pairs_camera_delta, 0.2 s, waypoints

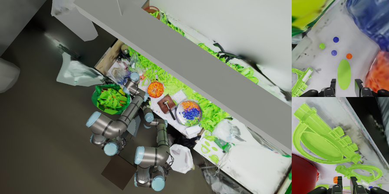R -30 -12 1468, -21 -65 73, -96 28 -3, 17. L -93 -142 1466, 0 9 100, -7 -99 9, 35. Camera 1499, 0 -9 -100

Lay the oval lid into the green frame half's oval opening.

R: position x=+0 y=+0 z=+0 rotation rx=-0.1 ry=+0.0 rz=+0.0 grip=-1 | L: position x=+0 y=+0 z=+2 rotation rx=+0.0 ry=-0.1 rz=+0.1 grip=-1
